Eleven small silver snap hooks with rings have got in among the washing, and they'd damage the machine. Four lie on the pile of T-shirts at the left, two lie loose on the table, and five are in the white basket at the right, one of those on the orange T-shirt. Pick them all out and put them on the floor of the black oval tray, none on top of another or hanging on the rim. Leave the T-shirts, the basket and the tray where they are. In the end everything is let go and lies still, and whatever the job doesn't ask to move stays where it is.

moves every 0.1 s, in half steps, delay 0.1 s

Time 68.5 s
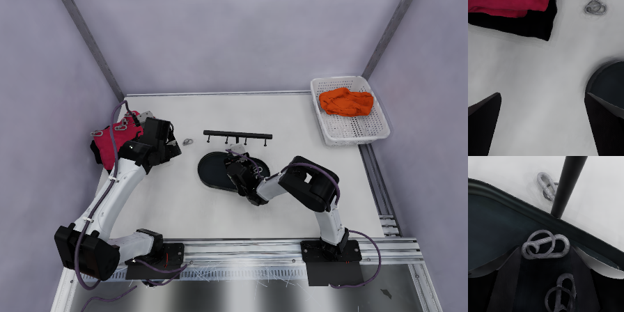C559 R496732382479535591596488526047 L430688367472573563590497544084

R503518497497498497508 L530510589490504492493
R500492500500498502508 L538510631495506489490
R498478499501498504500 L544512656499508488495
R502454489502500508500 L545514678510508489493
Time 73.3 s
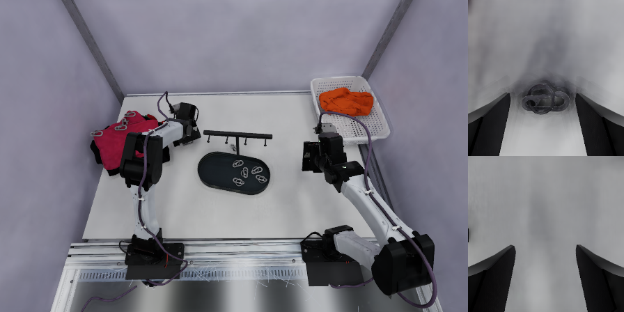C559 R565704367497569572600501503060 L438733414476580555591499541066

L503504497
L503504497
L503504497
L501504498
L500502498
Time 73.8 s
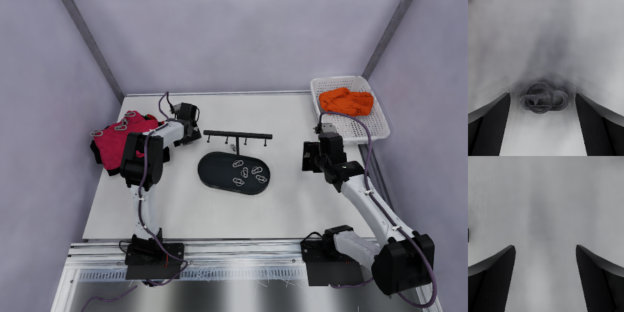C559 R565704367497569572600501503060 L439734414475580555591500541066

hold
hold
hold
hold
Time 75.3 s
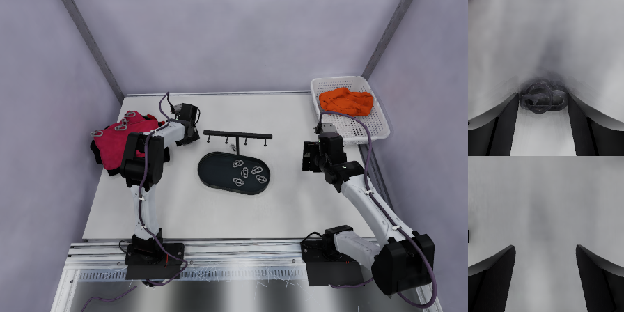C559 R565704368497569573600501503060 L439733413474579556591501541049

L514338474553526516490
L521338458563538522490
L530346462570544524490
L538374462571550520490
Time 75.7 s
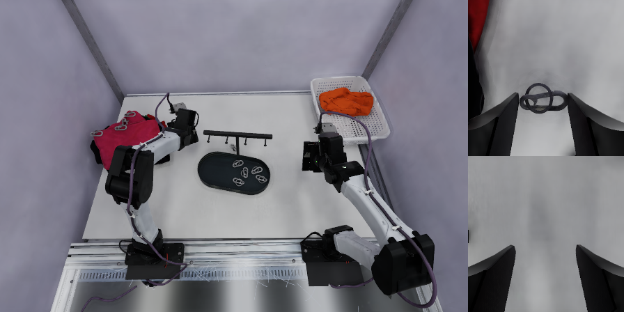C559 R565704368497569573600501503060 L441716403479564574597502526049

L545398456566552519490
L559408455565554513490
L576406457568558508490
L595410460568558500490
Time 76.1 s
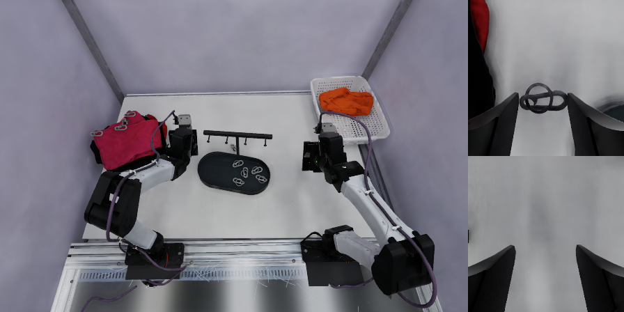C559 R565704368497569573600501503060 L446711391494544590600509503049

L606416460566556494490
L621432466559550490490
L632444468552548485490
L631482489536540487490
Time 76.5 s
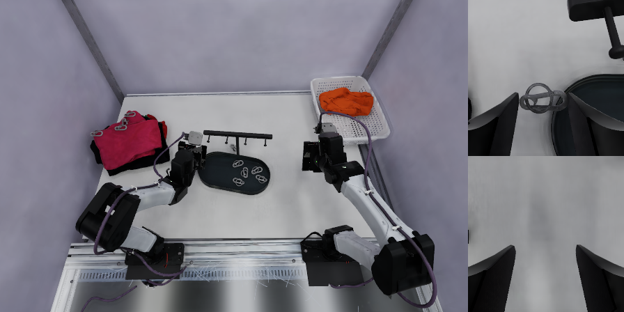C559 R565704368497569573600501503060 L461709383517524596597511480049

L621526506521534493490
L590558530508522498490
L567564546502514501490
L548530546505508497490
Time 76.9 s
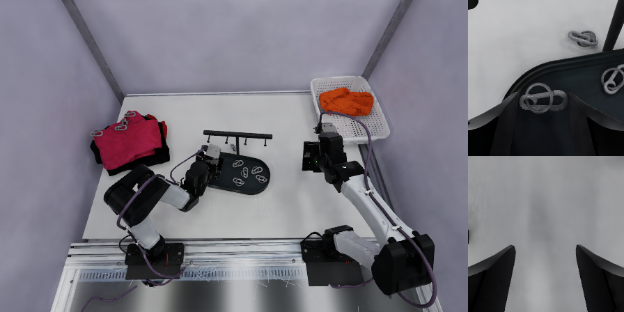C559 R565704368497569573600501503060 L473725382527529592593516468048

L536506537507508494490
L526490521506506492490
L520486516506506492490
L521480518506506492490
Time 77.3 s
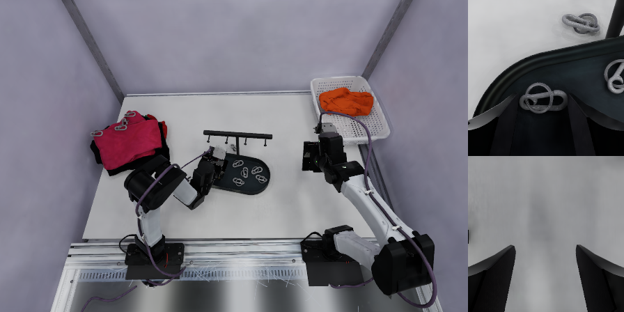C559 R565704368497569573600501503060 L475731384526532591593517467048

L523476517508506492490
L520476516506506492490
L520476516506506492490
L520476516506506492490
L520476516506506492490
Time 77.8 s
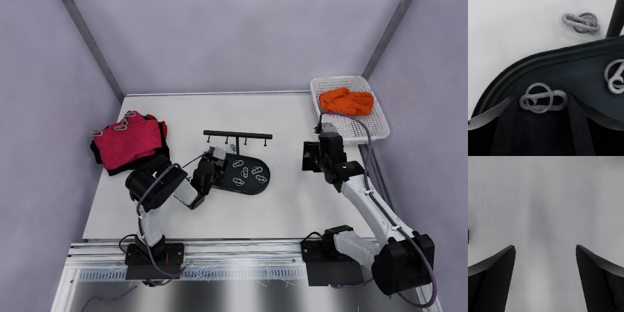C559 R565704368497569573600501503060 L475730385527531591593517467048

L518478514506506492490
L513486509505504495490
L507490504
L503494503
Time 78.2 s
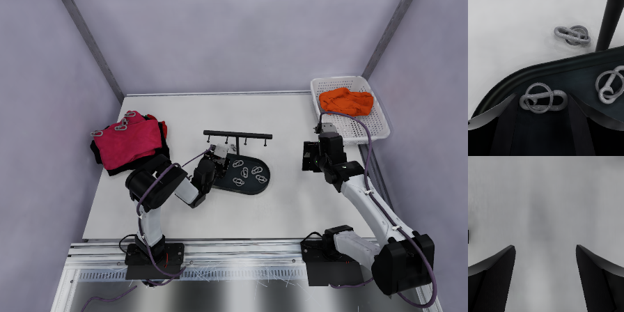C559 R565704368497569573600501503060 L478728386530528591592515465048

hold
hold
hold
hold
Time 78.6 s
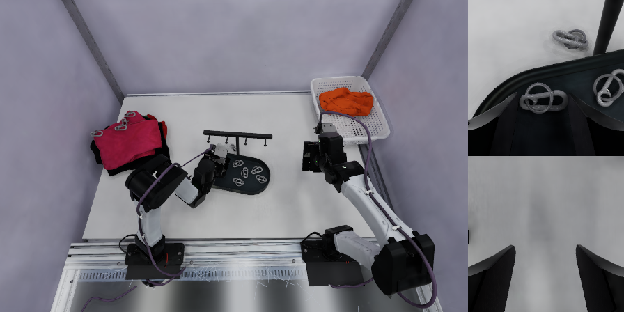C559 R565704368497569573600501503060 L478728386531527591592514465048

hold
L496510499497500503490
L495520497495500505490
L495518497495500505514
L495516497495500503508
L497508497497500503507
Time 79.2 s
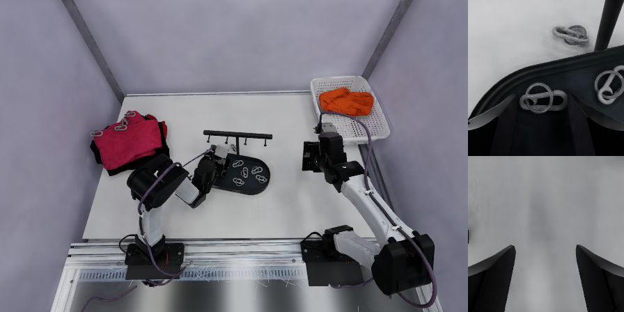C559 R565704368497569573600501503060 L478730386530529591592515464058

L498506499
L498506499
L497506497
L495506497
L498496499500500500500
L498484500503500497500
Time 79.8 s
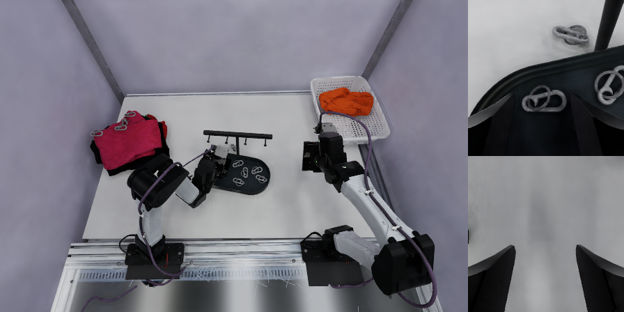C559 R565704368497569573600501503060 L478730386530529591592515464056

L504468499502506493500
L508452498502512491500
L490448486492528492500
L473452472482540494500
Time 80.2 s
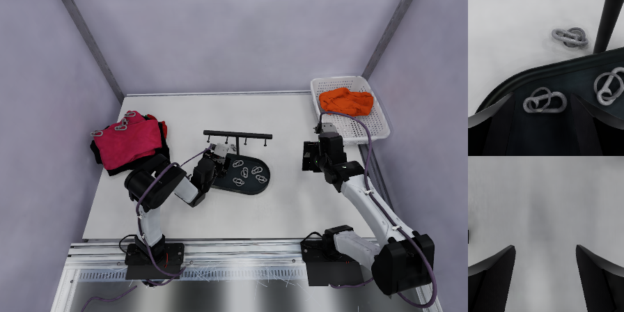C559 R565704368497569573600501503060 L478725387534528590591513461056

L452474456471552499500
L448504440462560505500
L456524439459564508494
L463530441459566508494
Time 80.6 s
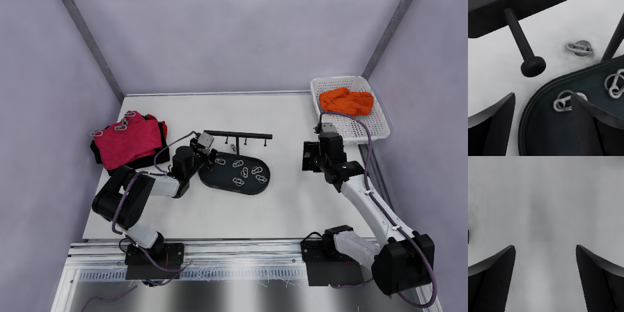C559 R565704368497569573600501503060 L467717387550534580583507445054

L469516466464564503493
L473494492471562499500
L481486517476560494494
L490496527476560494500
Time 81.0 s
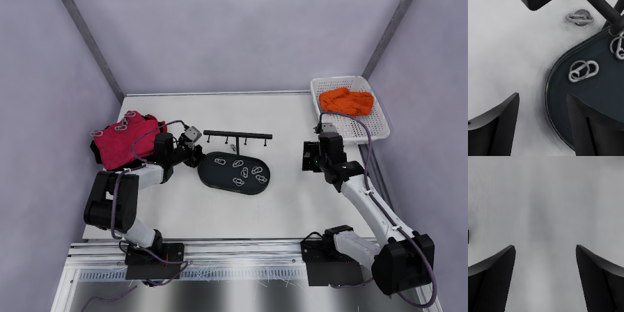C559 R565704368497569573600501503060 L458714391565543563569502428047

L505512530471558491500
L515516529473556490500
L529514526474552488500
L537514524476548485500
